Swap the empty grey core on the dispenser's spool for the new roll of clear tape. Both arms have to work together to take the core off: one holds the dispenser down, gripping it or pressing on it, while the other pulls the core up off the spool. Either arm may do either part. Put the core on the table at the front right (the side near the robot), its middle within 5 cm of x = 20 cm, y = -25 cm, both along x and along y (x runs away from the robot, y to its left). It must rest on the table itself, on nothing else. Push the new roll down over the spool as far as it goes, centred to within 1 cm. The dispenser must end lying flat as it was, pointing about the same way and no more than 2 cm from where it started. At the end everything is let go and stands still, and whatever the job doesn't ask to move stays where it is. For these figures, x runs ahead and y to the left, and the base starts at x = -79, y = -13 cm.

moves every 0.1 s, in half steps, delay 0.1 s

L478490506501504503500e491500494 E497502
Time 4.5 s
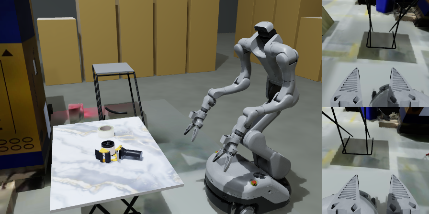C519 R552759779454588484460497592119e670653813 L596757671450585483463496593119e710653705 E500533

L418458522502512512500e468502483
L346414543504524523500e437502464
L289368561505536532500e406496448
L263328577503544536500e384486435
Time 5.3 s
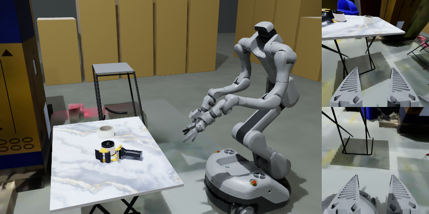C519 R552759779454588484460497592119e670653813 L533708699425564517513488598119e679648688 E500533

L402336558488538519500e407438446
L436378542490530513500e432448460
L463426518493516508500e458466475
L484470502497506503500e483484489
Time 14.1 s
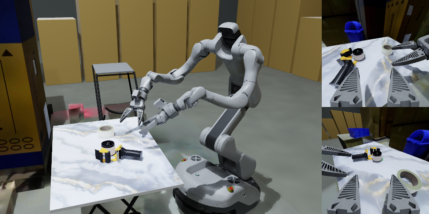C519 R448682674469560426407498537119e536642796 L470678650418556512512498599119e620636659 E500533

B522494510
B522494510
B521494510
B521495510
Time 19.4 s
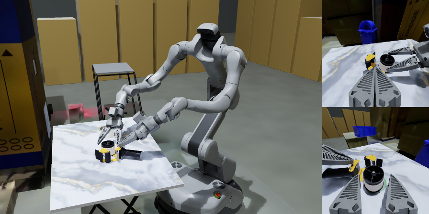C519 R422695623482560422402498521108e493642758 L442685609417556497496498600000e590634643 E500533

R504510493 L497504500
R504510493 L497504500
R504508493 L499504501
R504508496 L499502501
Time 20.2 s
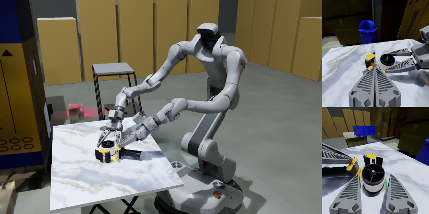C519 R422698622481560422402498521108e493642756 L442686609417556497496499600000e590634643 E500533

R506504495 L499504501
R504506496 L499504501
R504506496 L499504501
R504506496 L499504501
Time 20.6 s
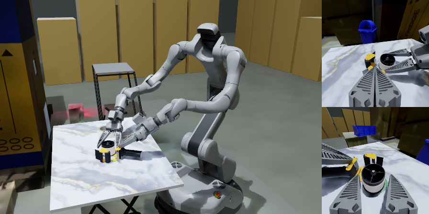C519 R422699622481560422402498521108e493642755 L442686609417556497496499600000e590634643 E500533

R506506495 L499504501
R506506495 L499506501
R506506495 L500506500
R504506496 L500506500
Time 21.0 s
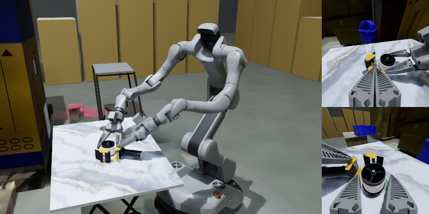C519 R422700621482560422402498521108e494642754 L442686609417556497496499600000e590634643 E500533

R506504497 L500506500
R506502497 L503506500
R506500497 L503506500
R506500497 L503506500
R506500497 L501506501
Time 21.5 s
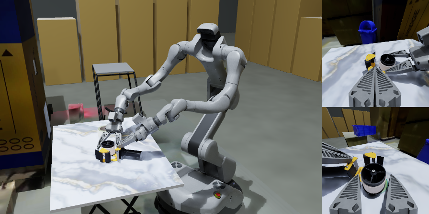C519 R422701620482560422402498521108e494642754 L441686609417556497496499600000e590634643 E500533

R504502499 L503506500
L503506500
L503506500
L503506500
L503506500
L503506500
L503506500
L503506500
L501506501
R500500500500500500473 L503506500
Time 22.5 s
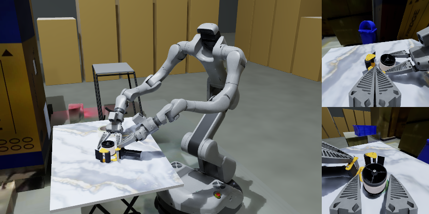C519 R422701620482560422402498520108e494642754 L441686609417556497496499600000e590634643 E500533

R500500500500500500473 L503506500
R500500500500500500488 L503506500
R500500500500500500490 L503506500
R500500500500500500490 L503506500
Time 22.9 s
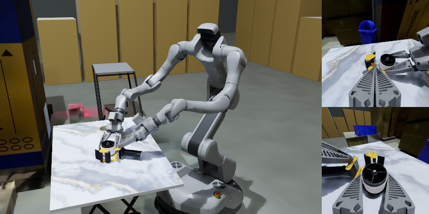C519 R422701620482560422402498520092e494642754 L441686609417556497496499600000e590634643 E500533

R500500500500500500490 L503506500
R500488500 L503506500
R500476500 L503506500
R497470503 L503506500
R497466503 L503506500
R497466503 L501504501
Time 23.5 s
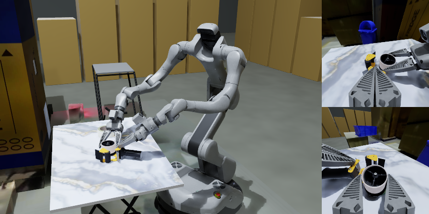C519 R423697620483560422402497520092e493642754 L441686609417556497496499600000e590634643 E500533

R496466501 L501504501
R494470500 L503504500
R494468500 L503504500
R494466503 L501504501
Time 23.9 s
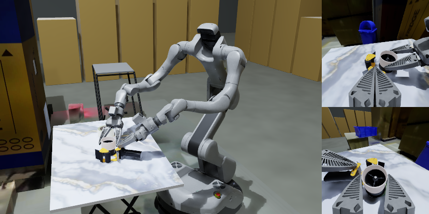C519 R423691620483561422402497519092e492641755 L441686609417556497495499600000e590634643 E500533

R494464503 L501504501
R493466501 L501504501
R493466501 L503504500
R493464501 L503504500
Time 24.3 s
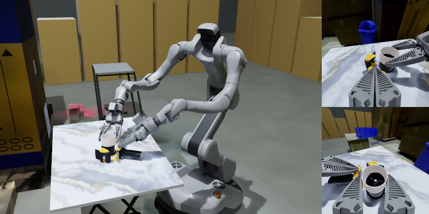C519 R424685620483560422402497519092e490640755 L441686609417556497495499600000e590634643 E500533

R494470503
R493482504 L501504501
R491492503
R491496503 L501504501
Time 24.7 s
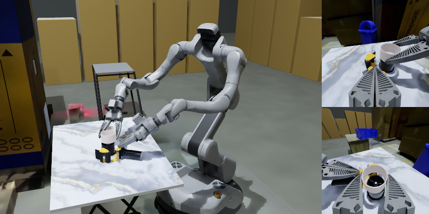C519 R424681620483560422402497519092e489639755 L441686609417556497495499600000e590634643 E500533

R491498503 L501504501
R493500504 L503504500
R493498504 L503504500
R493498504 L501504501
R496500501
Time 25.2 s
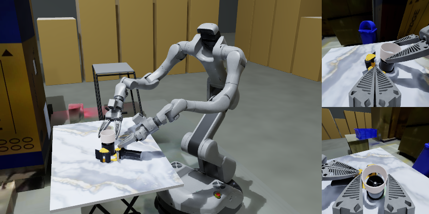C519 R423681620483560422402498520092e489639755 L441686609417556497495499600000e590634643 E500533

L501504501
L501504501
L503504500
L503504500
L501504501
R499500501e500500503
R494500505498502504490e500502514
R487498512497504511490e500504533 L501504501
R491502517495504515490e504508551 L501504501
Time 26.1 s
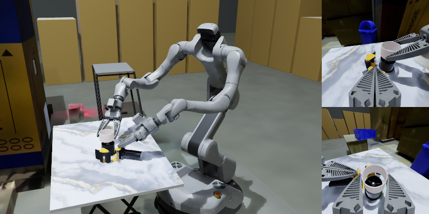C519 R421679621480559422403496522092e489639757 L441686609417556497495499600000e590634643 E500533

R495506524492504518490e505506567 L503504500
R499504531491506520490e506504579 L503504500
R507502540490508518490e507498589 L501504501
R517500547488510517490e508492596
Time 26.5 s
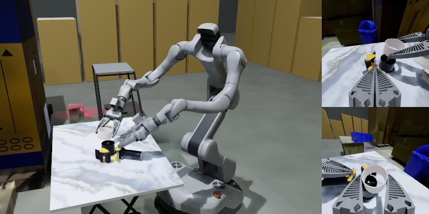C519 R418677625469551420405485528092e489640769 L441686609417556497495499600000e590634643 E500533

R527504557487512512490e508484602
R535510569486516505490e508474605 L501504501
R540518583487520498490e508464602 L501504501
R540526597490522493490e507456598 L503504500
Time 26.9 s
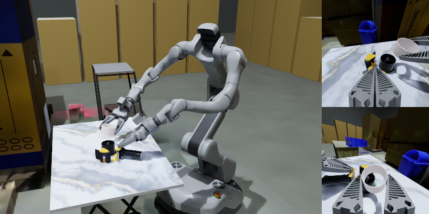C519 R421676637456540419410482540092e491636788 L441686609417556497495499600000e590634643 E500533

R539536612493526487490e506448594 L503504500
R537550627498530483490e503442585
R535560640502534482490e502438575
R531566649505536479490e501436565
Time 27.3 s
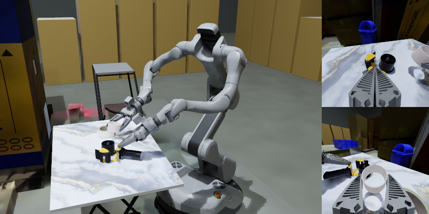C519 R426682660443540428420492559092e491626805 L441686609417556497495499600000e590634643 E500533

R529568651508536479490e498438554 L501504501
R529568651511534479490e497440544
R528560641512530481490e498446535
R529554624515526483490e498456527 L501504501
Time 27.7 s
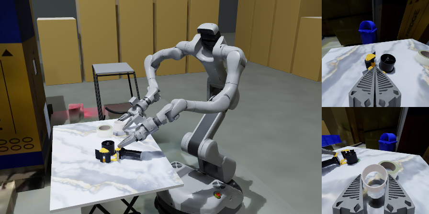C519 R429694689433552447437499578091e491615815 L441686609417556497495499600000e590634643 E500533

R525542594512518489490e497468517 L501504501
R518526557506510492490e498480510 L503504500
R511512526502504496490e500490506 L503504500
R508506509
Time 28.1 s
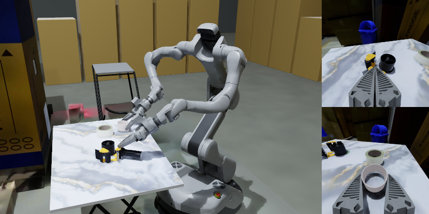C519 R432701706432560458446498584091e490609818 L441686609417556497495499600000e590634643 E500533

R508506503
R506502500
R506502500 L501504501
R506502500
hold
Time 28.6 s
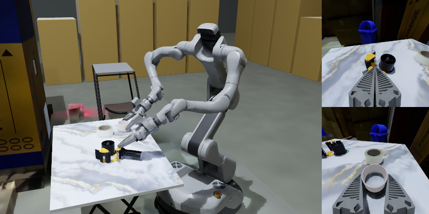C519 R432701706432560458446498584091e491609819 L441686609417556497495499600000e590634643 E500533

L503504500
L503504500
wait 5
R500500500500500500530
R500500500500500500530
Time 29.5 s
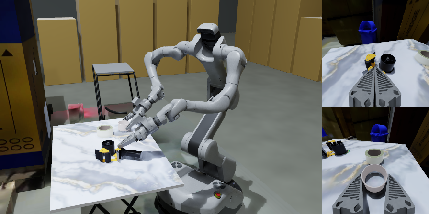C519 R433701706432560458446498584095e491609819 L441686609417556497495499600000e590634643 E500533

R500500500501500499521
hold
hold
hold
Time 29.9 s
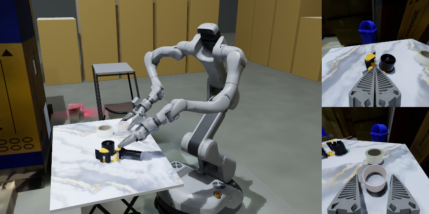C519 R433701706432560458446498584118e490608819 L441686609417556497495499600000e590634643 E500533

hold
R499488501
R501476501
R504470502
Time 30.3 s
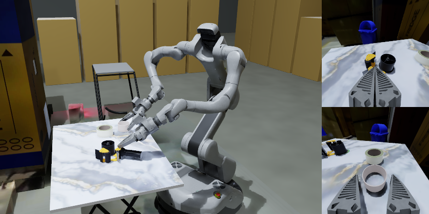C519 R433700706432561458446498584118e490607819 L441686609417556497495499600000e590634643 E500533

R506470503e496478504 L501504501
R506470503e498480507
R521492519
R521492519 L501504501
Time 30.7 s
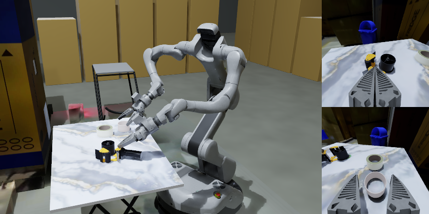C519 R432691705431558457447499585118e488602819 L441686609417556497495499600000e590634643 E500533

R526498522504500496500 L501504501
R528514523506500495500 L503504500
R519518518504500496500e517506512 L503504500
R510512507e514510509
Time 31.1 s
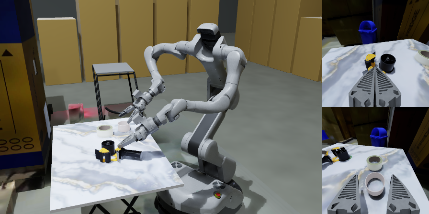C519 R434688707431560458447498585118e490600821 L441686609417556497495499600000e590634643 E500533

R506506503
hold
hold
L501504501
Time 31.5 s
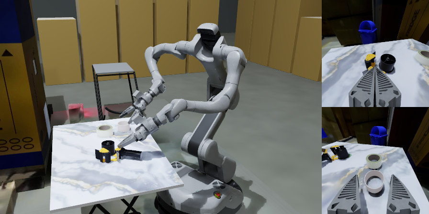C519 R435690708432561459447498585118e491601822 L441686609417556497495499600000e590634643 E500533

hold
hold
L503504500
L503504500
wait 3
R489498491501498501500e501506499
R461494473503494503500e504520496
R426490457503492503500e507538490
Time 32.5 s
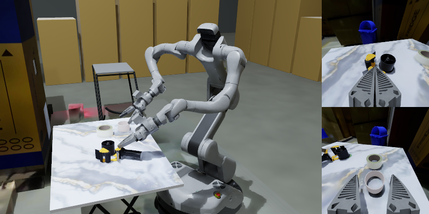C519 R433689706432560458446497584118e491602822 L441686609417556497495499600000e590634643 E500533

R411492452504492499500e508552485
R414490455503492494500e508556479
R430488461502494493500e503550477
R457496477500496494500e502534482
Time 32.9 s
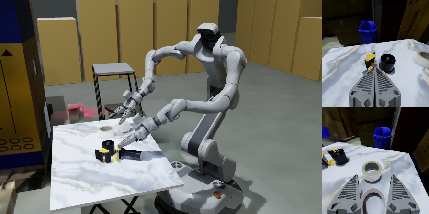C519 R418687697435562455440496580119e493610819 L441686609417556497495499600000e590634643 E500533

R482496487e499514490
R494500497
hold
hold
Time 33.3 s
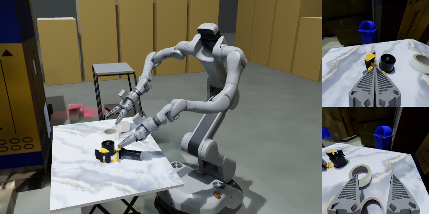C519 R414686695437562454439497579119e493614817 L441686609417556497495499600000e590634643 E500533

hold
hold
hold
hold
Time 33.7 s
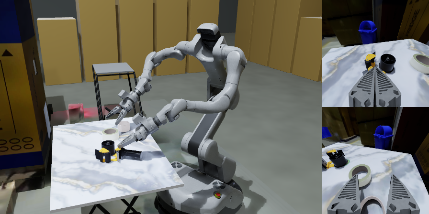C519 R414686695437563454439497579119e493614817 L441686609417556497495499600000e590634643 E500533

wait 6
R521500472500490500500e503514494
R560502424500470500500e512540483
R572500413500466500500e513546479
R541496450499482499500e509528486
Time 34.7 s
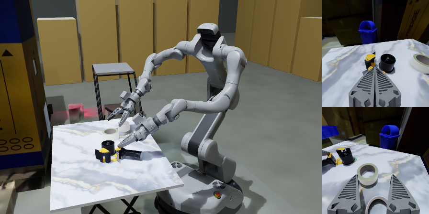C519 R421687686443563447430497571119e494617816 L441686609417556497495499600000e590634643 E500533

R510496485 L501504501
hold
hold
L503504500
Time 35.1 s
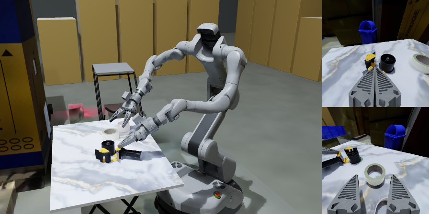C519 R425687682447563444427498568119e495620814 L441686609417556497495499600000e590634643 E500533

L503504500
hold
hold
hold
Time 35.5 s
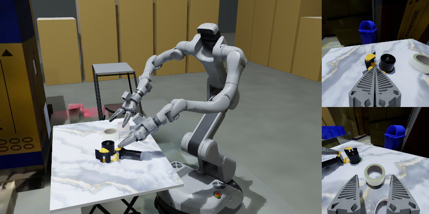C519 R425687682446563444426498568119e495621814 L441686609417556497495499600000e590634643 E500533

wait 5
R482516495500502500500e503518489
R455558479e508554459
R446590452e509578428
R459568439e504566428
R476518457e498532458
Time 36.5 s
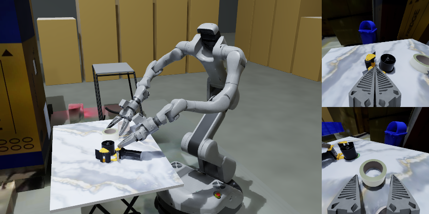C519 R419701678447564445427497568119e497629807 L441686609417556497495499600000e590634643 E500533

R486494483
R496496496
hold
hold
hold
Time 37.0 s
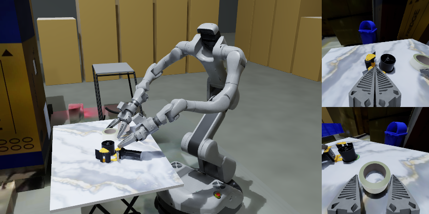C519 R417701674446563444427498568119e496633803 L441686609417556497495499600000e590634643 E500533

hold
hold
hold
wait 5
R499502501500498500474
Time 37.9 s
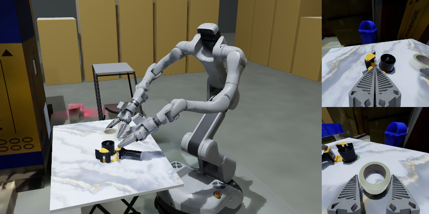C519 R417701674446563444427498568119e496633803 L441686609417556497495499600000e590634643 E500533

R499502501500498500474
R500500500500498500482
R500500500500500500482
R500500500500500500482
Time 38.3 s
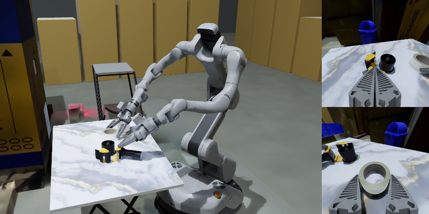C519 R417701674446563444427498568111e496632803 L441686609417556497495499600000e590634643 E500533

R500488500
R500476500
R499468501
R498470504
R498470504
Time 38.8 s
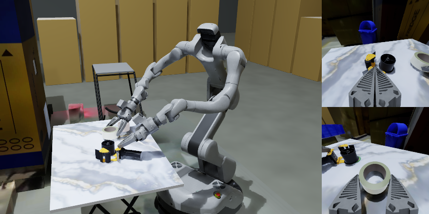C519 R417697673447563443426498567111e495631803 L441686609417556497495499600000e590634643 E500533

R497472503
R497472503
R497470503
R497468503
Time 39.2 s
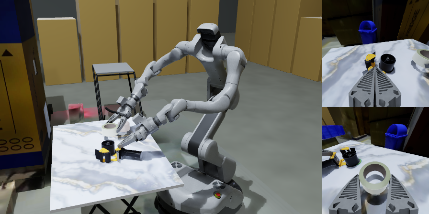C519 R417691673447563443426498567111e493629804 L441686609417556497495499600000e590634643 E500533

R498470504
R498470504
R498472504
R497484503
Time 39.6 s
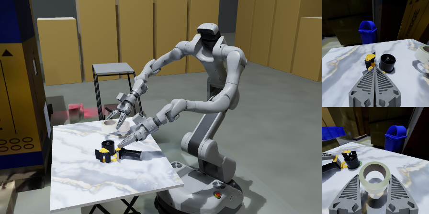C519 R417685673447563443426498567111e492627805 L441686609417556497495499600000e590634643 E500533

R499494501
hold
hold
hold
hold
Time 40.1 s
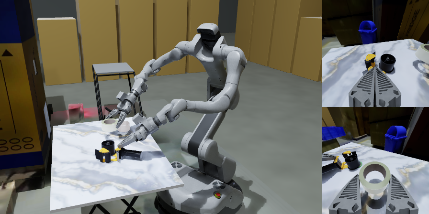C519 R417684674447563444426498567111e491626805 L441686609417556497495499600000e590634643 E500533

hold
hold
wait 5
R497500494e500502497
R491496479497494503490e499510487
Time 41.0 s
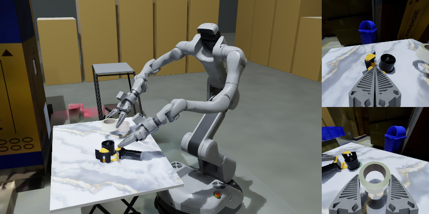C519 R417684673446563444426498568111e491627804 L441686609417556497495499600000e590634643 E500533

R486494459496488504490e498518474
R485492434493482504490e496526460
R484490416493478504490e490532443
R486488403493474504490e488534429
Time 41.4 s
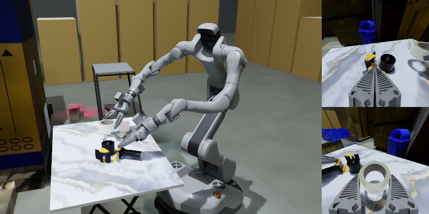C519 R414682665450560437421497561111e490630799 L441686609417556497495499600000e590634643 E500533

R495488395494472503490e485532418
R505492391497470500490e483526409
R516494392501470499490e480518403
R521492397503470497490e479510402
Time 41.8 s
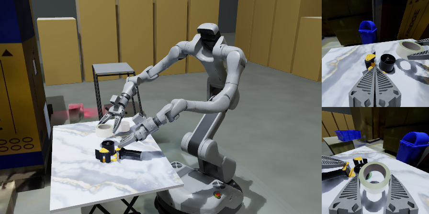C519 R415682645462558428410497544111e488635784 L441686609417556497495499600000e590634643 E500533

R530490403503470497490e481504407
R532492417504474496490e484498416
R535494432504478496490e487494427
R528492448504484496490e489492444
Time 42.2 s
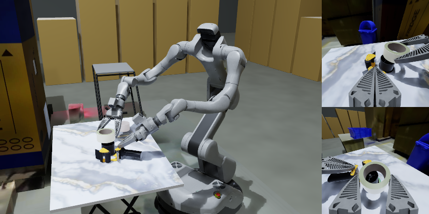C519 R420682628477561424404497527111e484636767 L441686609417556497495499600000e590634643 E500533

R519496468503490497490e494494464
R510498485501494499490e498498483
R509504495
R509506497
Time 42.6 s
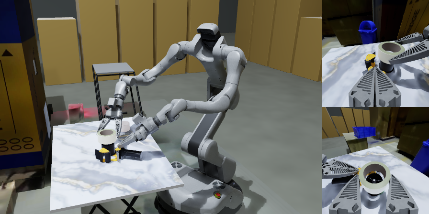C519 R423680623482563424402498522111e483635761 L441686609417556497495499600000e590634643 E500533

R507506499
R507506499
R504504499
R503504500
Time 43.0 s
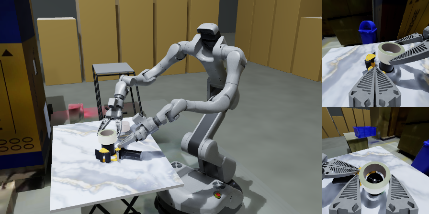C519 R423681623483563424402498521111e483635760 L441686609417556497495499600000e590634643 E500533

hold
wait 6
R500512500e504504502
R499530499e508508503
R501536499e510510502
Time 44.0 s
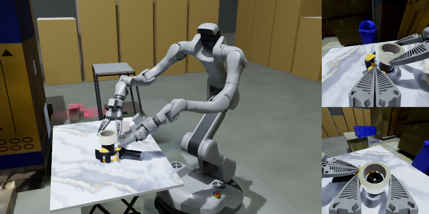C519 R423682623483563424402498521111e483635760 L441686609417556497495499600000e590634643 E500533

R501520499e507506502
R501506499
hold
hold
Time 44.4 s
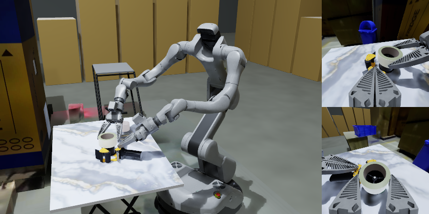C519 R423686623483563424402498521111e484636760 L441686609417556497495499600000e590634643 E500533

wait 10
R500504497
R500508497
R499516499
R499522499
